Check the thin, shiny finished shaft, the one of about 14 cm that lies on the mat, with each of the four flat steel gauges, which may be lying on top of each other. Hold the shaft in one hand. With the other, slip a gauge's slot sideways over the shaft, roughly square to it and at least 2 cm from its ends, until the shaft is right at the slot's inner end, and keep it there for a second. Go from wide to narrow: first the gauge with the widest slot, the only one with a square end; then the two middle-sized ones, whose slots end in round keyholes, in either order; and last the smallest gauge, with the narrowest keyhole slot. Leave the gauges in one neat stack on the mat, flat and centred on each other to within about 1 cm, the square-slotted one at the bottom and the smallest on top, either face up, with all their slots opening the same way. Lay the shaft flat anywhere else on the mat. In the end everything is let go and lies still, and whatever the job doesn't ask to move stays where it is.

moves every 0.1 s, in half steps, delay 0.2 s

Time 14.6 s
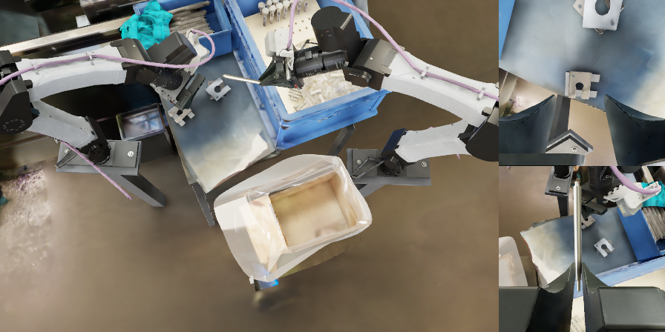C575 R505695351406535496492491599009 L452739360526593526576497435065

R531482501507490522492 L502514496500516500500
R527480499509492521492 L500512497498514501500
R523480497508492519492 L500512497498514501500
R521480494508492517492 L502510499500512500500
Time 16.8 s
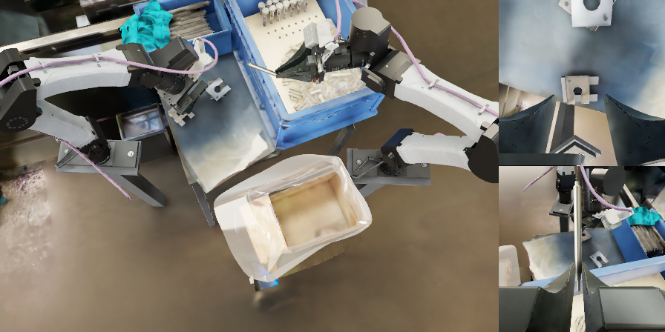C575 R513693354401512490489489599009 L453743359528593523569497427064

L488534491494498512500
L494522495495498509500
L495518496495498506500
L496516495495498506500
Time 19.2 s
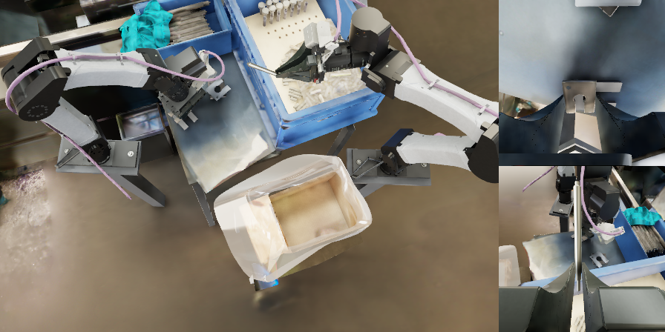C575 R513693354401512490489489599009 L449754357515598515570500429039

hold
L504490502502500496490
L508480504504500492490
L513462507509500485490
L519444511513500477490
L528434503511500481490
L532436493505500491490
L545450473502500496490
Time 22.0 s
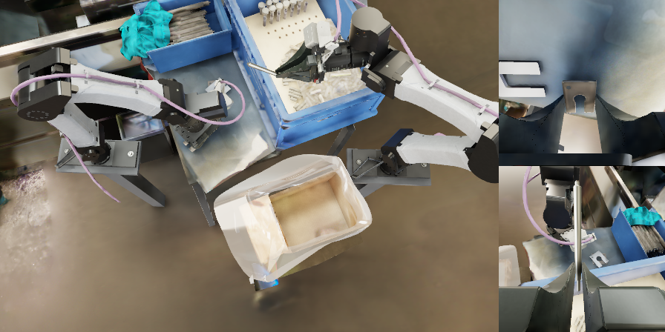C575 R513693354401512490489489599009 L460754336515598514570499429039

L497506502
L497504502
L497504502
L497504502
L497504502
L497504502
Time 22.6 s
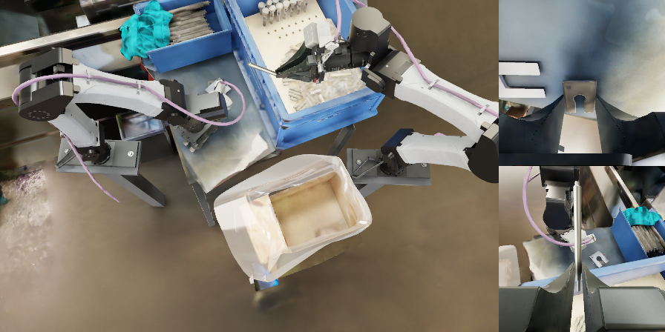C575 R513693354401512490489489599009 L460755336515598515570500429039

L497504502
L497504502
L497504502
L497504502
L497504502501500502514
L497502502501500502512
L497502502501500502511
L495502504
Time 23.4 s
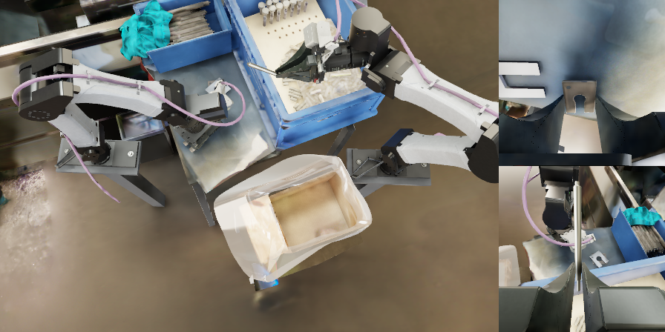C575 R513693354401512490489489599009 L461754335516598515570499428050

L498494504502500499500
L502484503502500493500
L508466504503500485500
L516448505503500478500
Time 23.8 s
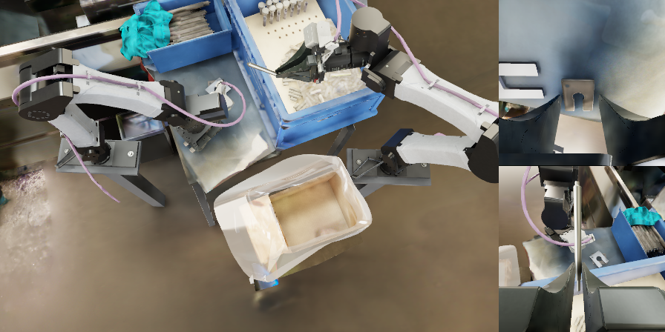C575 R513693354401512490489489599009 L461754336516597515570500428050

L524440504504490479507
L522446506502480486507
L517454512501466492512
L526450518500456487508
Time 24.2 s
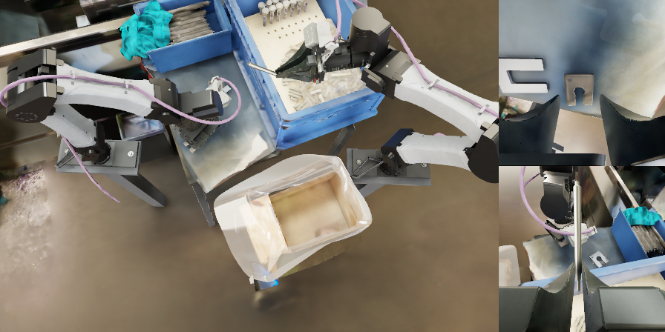C575 R513693354401512490489489599009 L460750336520596518572498431056

L530450525502450486512
L523454530502446486508
L521458534502444486512
L519462534502444486508
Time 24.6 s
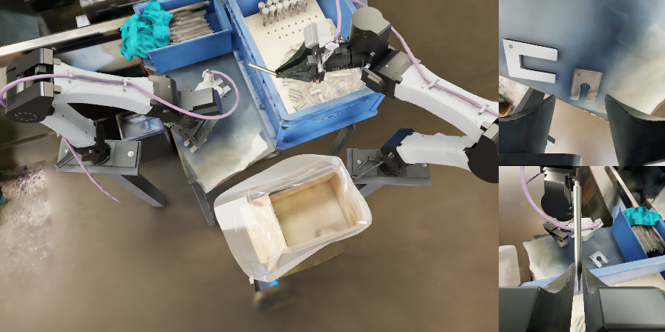C575 R513693354401512490489489599009 L459748338514596522585500448071

L517464535502442486511
L517468535502442486507
L517470535505442486505
L514470535503444488500
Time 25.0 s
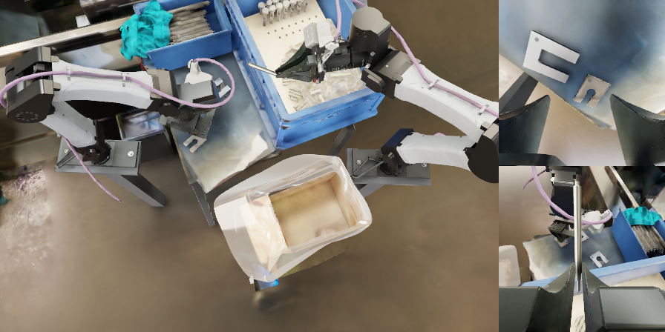C575 R513693354401512490489489599009 L457747342507596526596500473084

L513474536503444488500
L513476536504444489500
L511478534503444490500
L511480534503444490500
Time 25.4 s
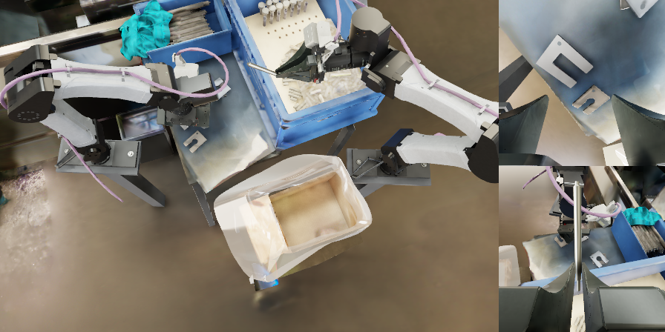C575 R513693354401512490489489599009 L455747347501596529600499500085

L513482536504442489500
L510484535504442489500
L509486534503442490500
L507488532504444492500
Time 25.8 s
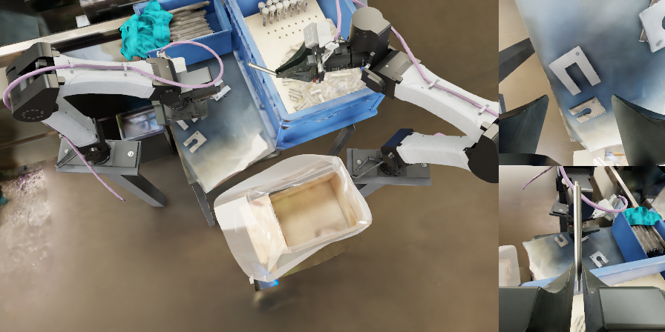C575 R513693354401512490489489599009 L453748350492595529596500527085

L509492528504444492500
L508496527504444492500
L510500523504448489500
L508502517504454492500
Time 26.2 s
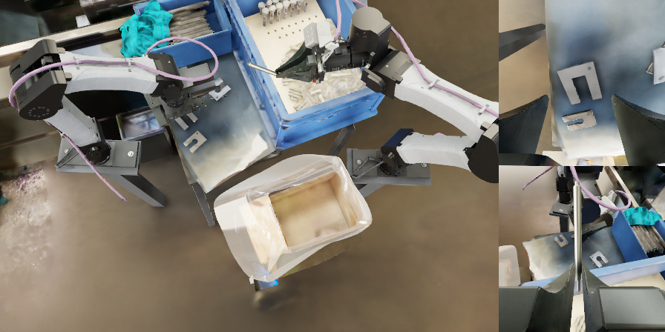C575 R513693354401512490489489599009 L451750354484595527586500551085

L505508509502468493500
L502512506501480494500
L498510504500488497500
L498510501498492501500
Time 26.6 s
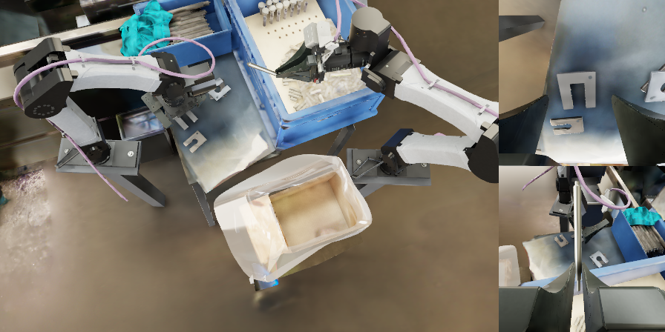C575 R513693354401512490489489599009 L451752355482595525576497565085

L498510501497494502500
L498510501495496504500
L497510500497496502500
L497510500495496504500
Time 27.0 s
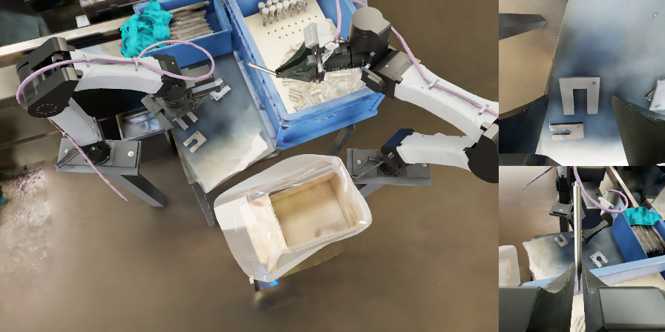C575 R513693354401512490489489599009 L450754355479595524575499567085

L498506501
L498506501
L500506500
L498506501
L498506501
L500506500
L498506501
L498506501
L498506501
L498506501
L498506501
L500506500
L498506501
L498506501497496502460
L498506501497498502460
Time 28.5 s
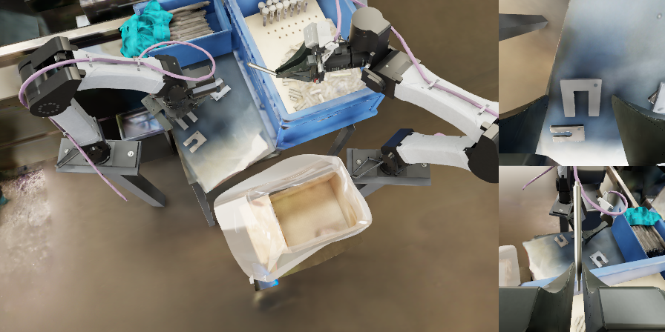C575 R513693354401512490489489599009 L450754355479595524574500567085

L501506502498498501460
L501506502498498501460
L500506500498498501460
L500506500498498501460
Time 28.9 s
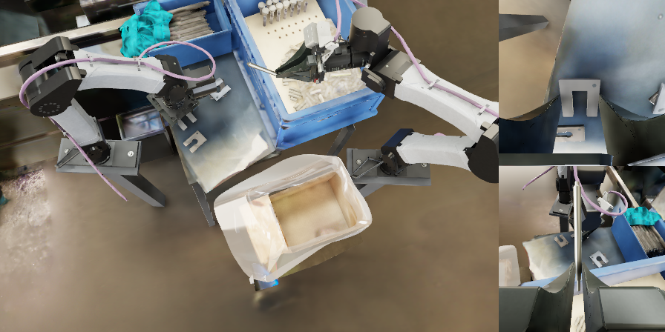C575 R513693354401512490489489599009 L449754354478595524574500567050

L504498502500498497490
L508488504501498494490
L513470507503498485490
L521452511507498477490
L529432515511502471490
L538420516514508469490
L544410521515514471490
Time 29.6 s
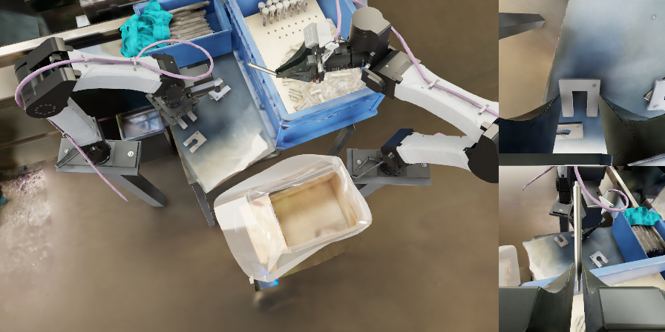C575 R513693354401512490489489599009 L451751355484595526574494567050

L555398528516518472490
L572378538518520471490
L579366543519522470490
L577362544519522470490
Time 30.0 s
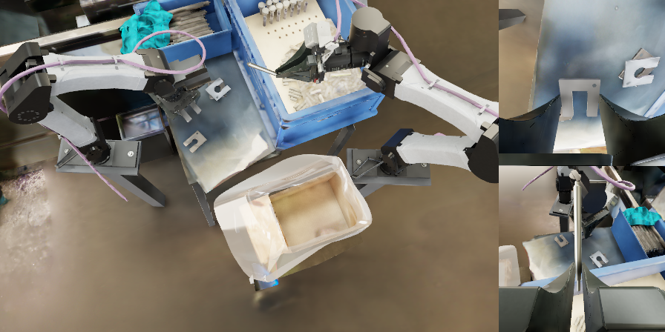C575 R513693354401512490489489599009 L457740358497595532576481562050

L574360543518522471490
L574360543519522472490
L576364542519522472490
L574372539517522476490
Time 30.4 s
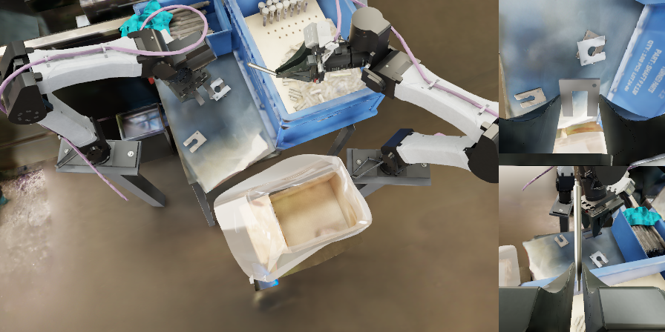C575 R513693354401512490489489599009 L469722365512591540577466554050

L571376536516522478490
L573372532516522475490
L574370526516524475490
L574370516516524475490
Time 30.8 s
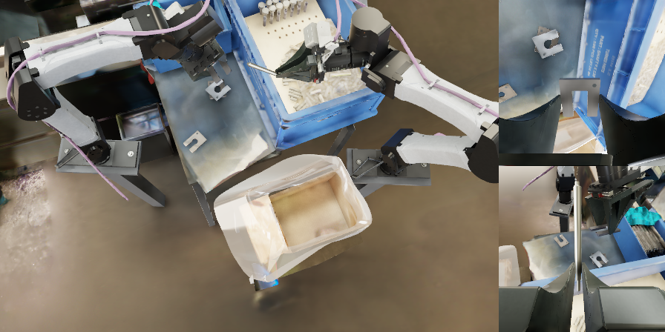C575 R513693354401512490489489599009 L481706371526585546577453544050

L576372509516524475490
L566392487516524475490
L559410465516524475490
L541434458510520480490
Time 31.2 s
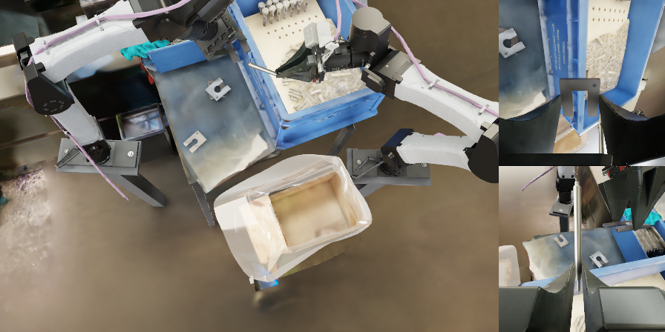C575 R513693354401512490489489599009 L492691375538578550575442534050

L526442465508514484490
L513446475506508488490
L511446481506506488490
L509446485506504488490
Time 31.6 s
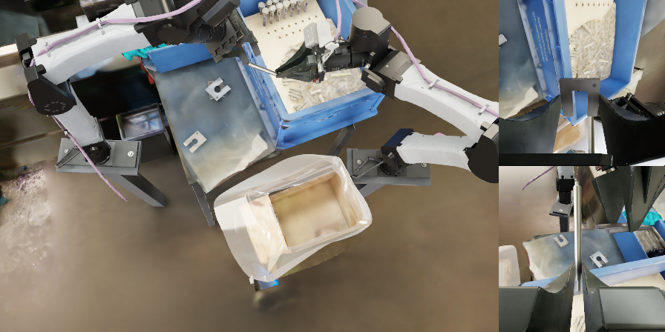C575 R513693354401512490489489599009 L496690370543576548575440528050

L505450494506504488490
L504452495506502488490
L504454495504502489490
L504454495504502489490
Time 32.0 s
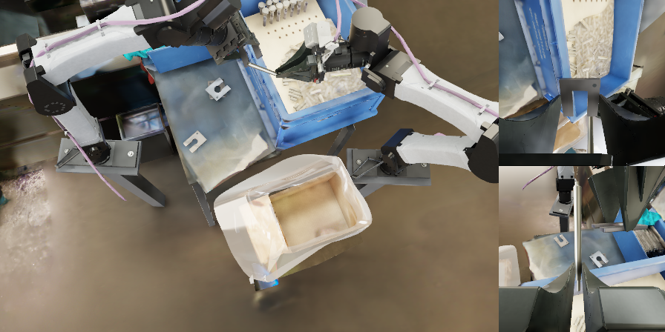C575 R513693354401512490489489599009 L497689369544575549575439526050

L504458495504502489490
L499472496502502493490
L498482497
L496482498
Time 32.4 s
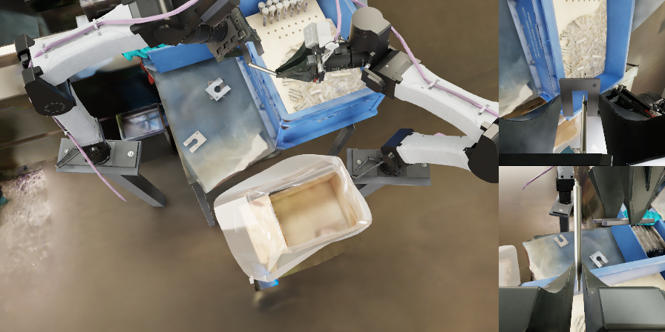C575 R513693354401512490489489599009 L498685369547573549573436525050

L496486498
L496490498
L498494497
hold
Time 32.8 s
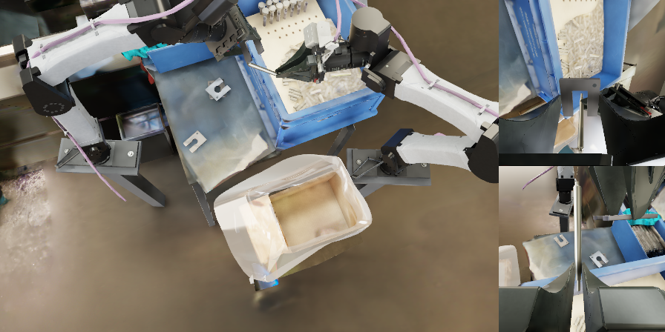C575 R513693354401512490489489599009 L498683369548572550572435525050

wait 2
L504502495
L505502491500504500490
L506500485
L508502481500506500490
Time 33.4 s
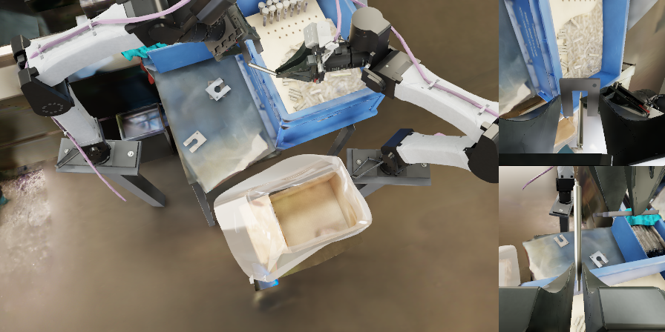C575 R513693354401512490489489599009 L498683368549572549572435524050

L510502477500508500490
L510502474500508500490
L512502473500508500490
L511502471500508500490
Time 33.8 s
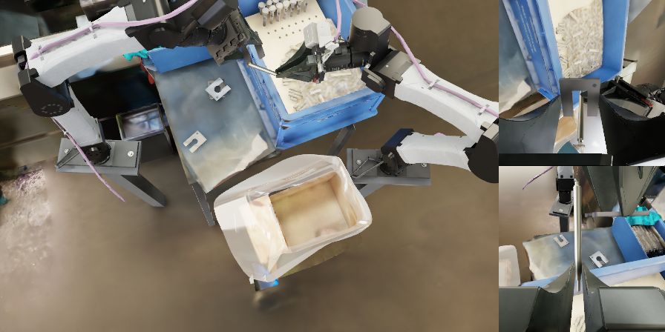C575 R513693354401512490489489599009 L499683365550572548573435522050

L511502471500508500490
L511502471500508500490
L511502471500508500490
L511502471500508500490
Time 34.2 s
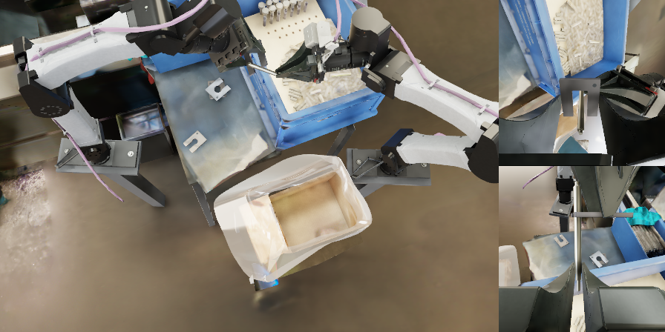C575 R513693354401512490489489599009 L501683360552572545574435518050

L509500473500508500490
L507502477500508500490
L505502481
L506502482500506500490
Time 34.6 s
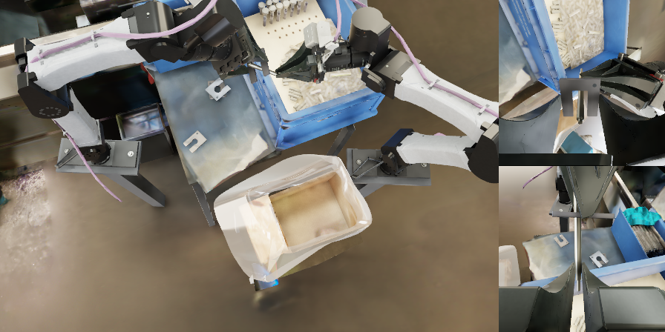C575 R513693354401512490489489599009 L502683355554572543574435515050

L505502481
L505502484
L505502486499504498490
L504502489
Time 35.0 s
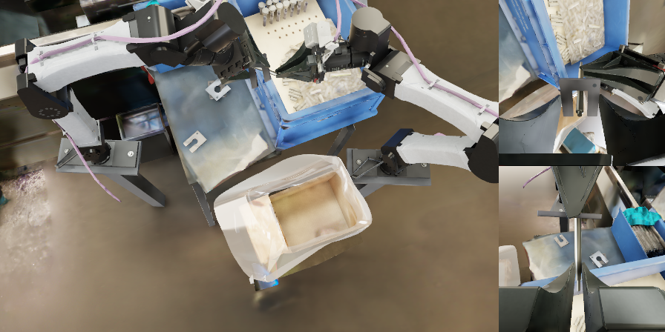C575 R513693354401512490489489599009 L503683352555572542575435513050

L504502489
L504502489
L504502489
L504502489
L504502489
L504502492
L504504492
L502504493
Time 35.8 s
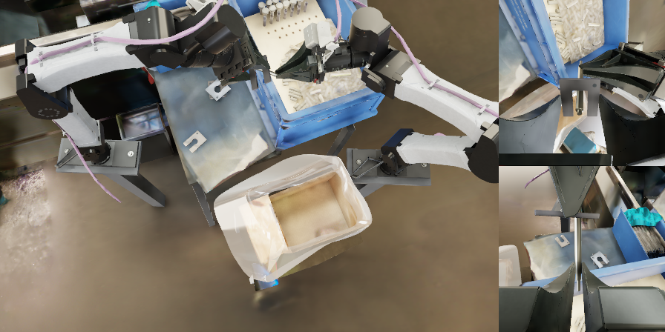C575 R513693354401512489488489599009 L503683352556572542575435512050

L501506494
R500502503 L499506496
R500502503 L499508496
R500502503 L500508497
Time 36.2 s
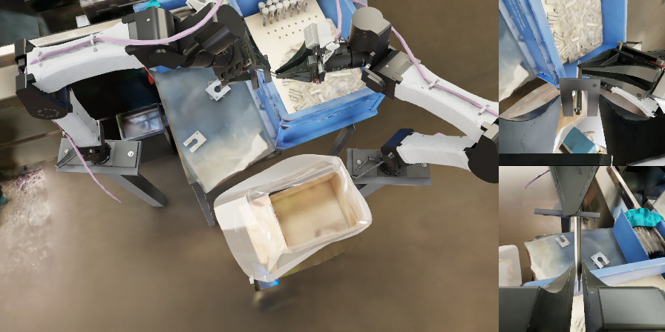C575 R513693354401511489488489599008 L503682351556571542574434512050

R500502503 L500508497
R500502503 L500508497
R500502503 L500508497
R500502503 L500508497
R500502503 L500506497
R501502504 L500504497
R501502504 L500504497
L500504497
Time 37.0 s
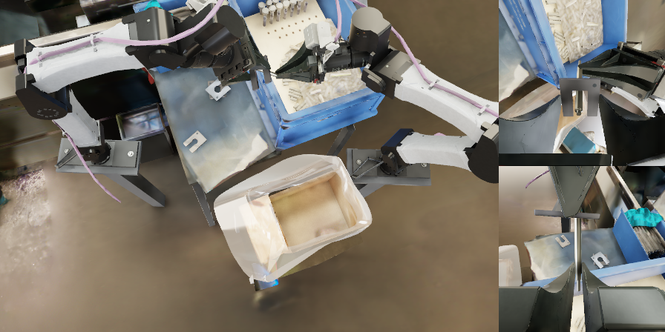C575 R513693354401511489488489599008 L503683352556571542574434513050

L500504497
L500504497
R500502503
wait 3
L499500506
L499500511500498500490
L494500522500496500490
L492500532500492500490
L487500545501488502490
L486498557503486500490
R499500493 L480498569503482500490
R500500490 L476498580504478502490
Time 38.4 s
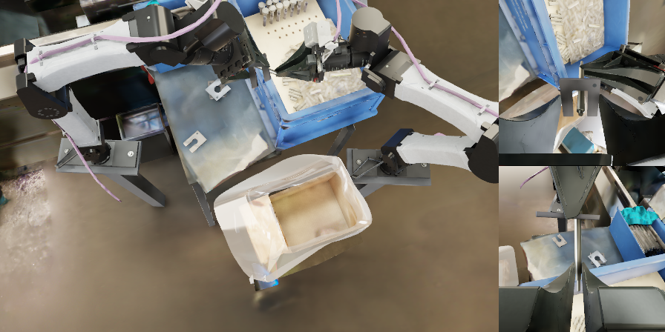C575 R513693355401512493492488599008 L503683353556572541574435515050

R500500487498492501492 L470496592507474502490
R500500487500492500492 L467496597510472503490
R500502487500494500492 L464504594510476503490
R501500489500494500492 L460514589511482504490
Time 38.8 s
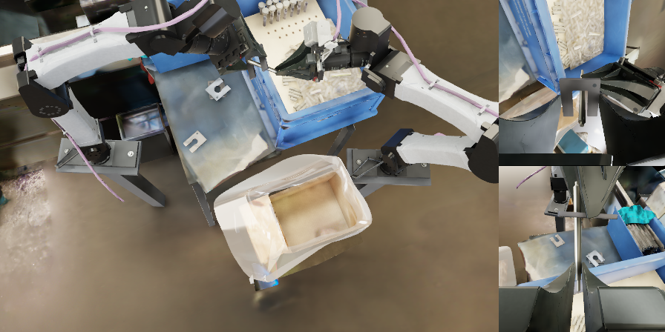C575 R512693356401512494493488599009 L500683361554573542572435521050

R501502489500494500492 L456536567511486504490
R501502492 L451550548512490503490
R501502494 L447560529512492503490
R500502497 L447564526512490503490
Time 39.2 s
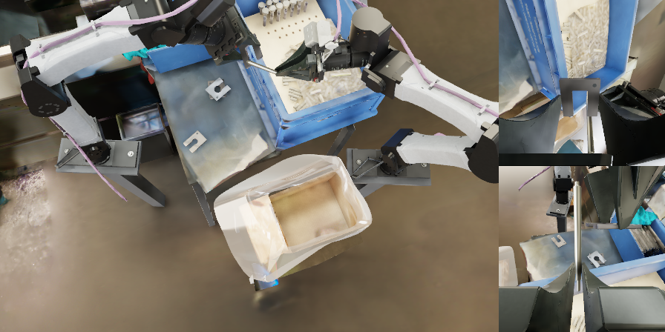C575 R512693355401511492490488599009 L497691368551574544572435525050

L451554528511490504490
L452554527509488511490
L454556526506488518490
L458550525508488519490
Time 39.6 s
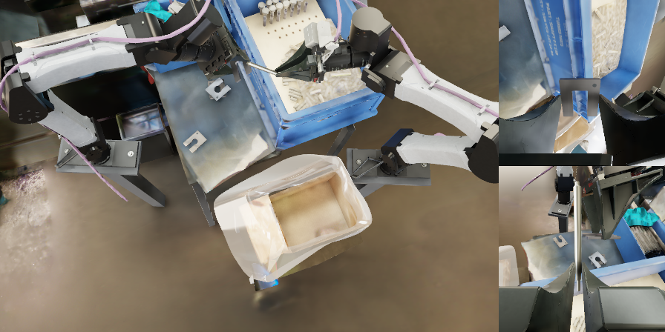C575 R512693354401511491490488599009 L491703365551575543573436525050

L459554522506486524490
L456560519505486529490
L457560523506484531490
L460568521506484534490
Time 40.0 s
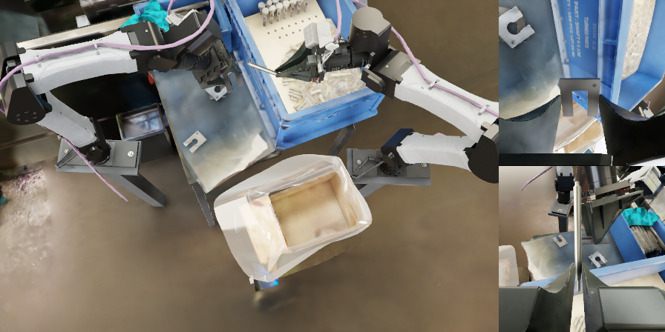C575 R513693354401512491490488599009 L485713363542581539579445527050

L458580518504484538490
L459574519504484535490
L459576519504484535490
L458576518504484538490
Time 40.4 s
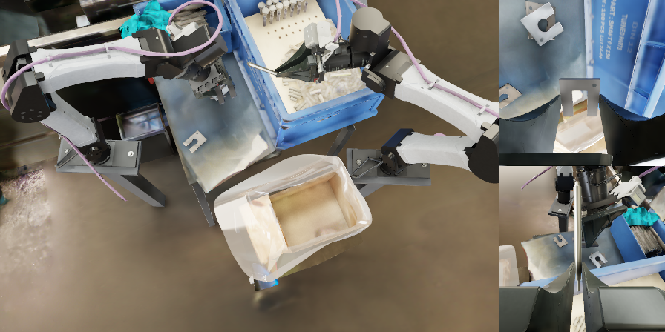C575 R513693354401512491490488599009 L481724359529589535586460530050

L459572516504484535490
L458574515505486536490
L458574515505486536490
L461568518507488535490
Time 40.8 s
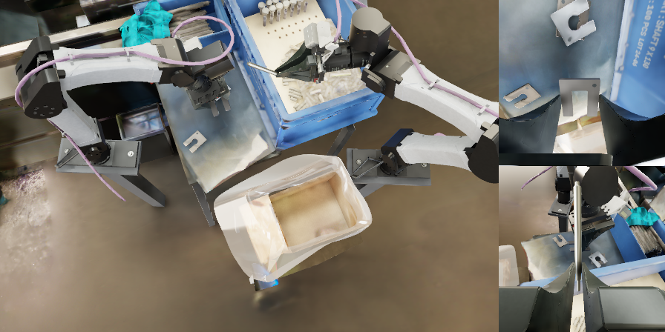C575 R513693354401512491490488599009 L476735356514594530591476534050

L463562521506488534490
L466552524508488529490
L471544525511490527490
L475538527513492520490
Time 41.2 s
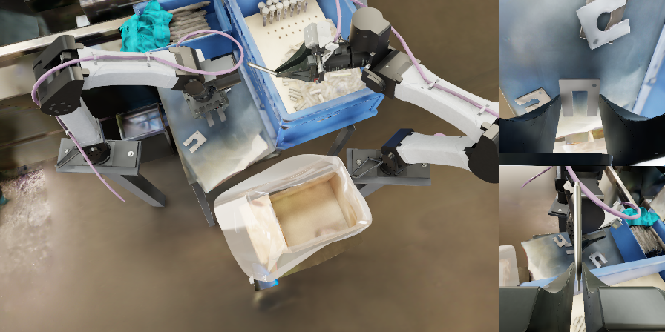C575 R513693354401512491490488599009 L472745353499597525592491537050

L479532532514494515490
L479528534516494511490
L483522536516494511490
L480520536514494512490
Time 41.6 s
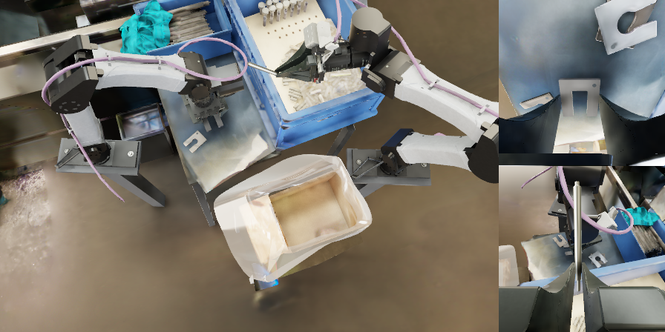C575 R513693354401512491490488599009 L470750352494597524592496538050

L480522536514496515490
L480524536514496515490
L480524536514496515490
L481522535514496515490
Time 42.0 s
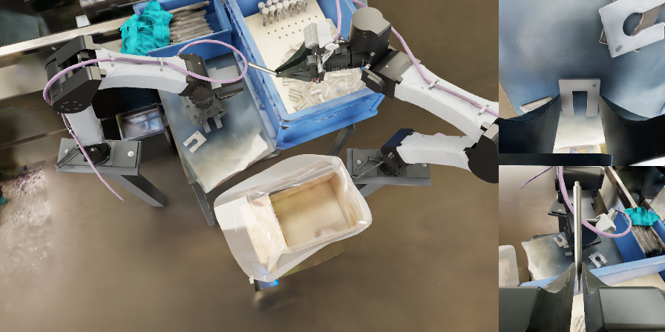C575 R513693354401512491490488599009 L470752351492597523592498539050

L483518536514496512490
L485514537516496511490
L485510537516496511490
L485510537516496511490
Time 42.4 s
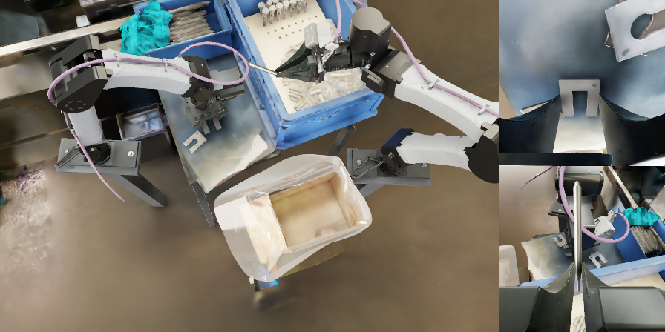C575 R513693354401512491490488599009 L469753351490597522592500539050

L485510537516496511490
L485510537516496511490
L489506534513496507490
L491506527512498506490
L494504522508498504490
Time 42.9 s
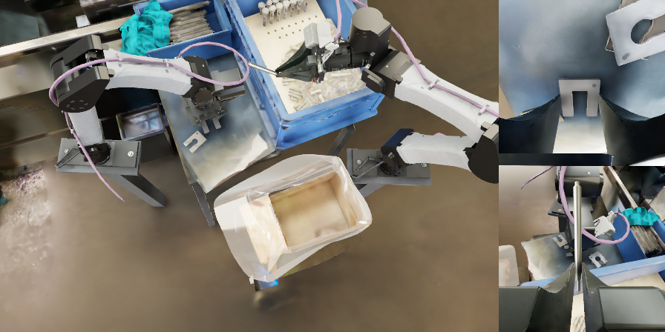C575 R513693354401512491490488599009 L468754353488596525592501539050

L495502516505498504490
L495502514
L497504510
L498502504
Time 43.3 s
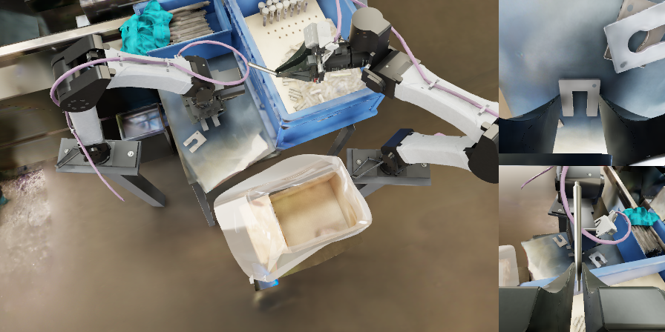C575 R513693354401512491490488599009 L468754355487595528592501539050

L498502504
L498502504
L497502502
L498502501
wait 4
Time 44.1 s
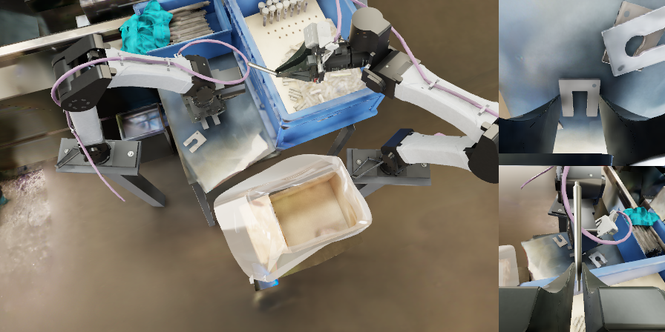C575 R513693354401512491490488599009 L468754355486595529592501540050

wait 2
L497502500500500500514
L497502500500500500512
L497502500500500500511
L500500500500500500500
hold
